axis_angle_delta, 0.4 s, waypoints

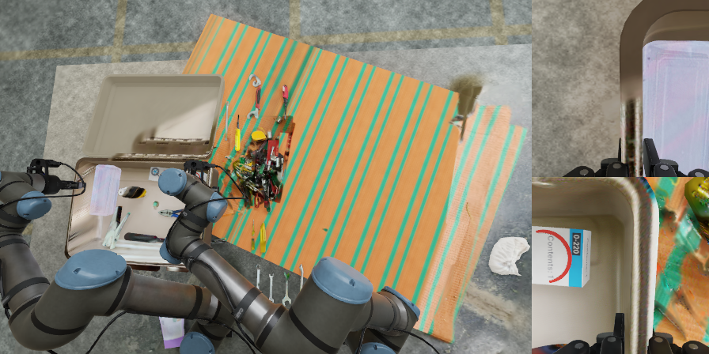R 523 307 99, 0 0 -100, -4 -100 0, 16. L 545 873 103, 9 0 -100, -3 -100 0, 16. Camera 461 -1 981, 13 8 -99, 1 -100 -8

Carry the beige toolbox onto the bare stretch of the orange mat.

right position: 0.0 -0.1 0.1; rotation: 1.00 -0.05 0.01 0.2; gripper: 1.0
left position: 0.0 0.0 0.0; rotation: 0.22 -0.96 0.16 0.1; gripper: 1.0
